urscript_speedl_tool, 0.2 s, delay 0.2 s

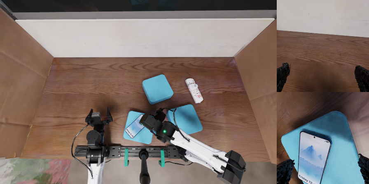R 59 771 105, -21 93 29, 79 34 -52, 93. L -241 730 177, -10 14 98, 99 -2 11, 93. Camera 898, -1 93 38, 100 1 0

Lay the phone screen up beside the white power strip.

speedl(in_tool([-0.058, -0.032, 0.016, -0.29, 0.04, 0.16]), a=5) # right
rq_move(0) # right
speedl(in_tool([0.000, 0.000, 0.000, 0.00, 0.00, 0.00]), a=5) # left
rq_move(2) # left
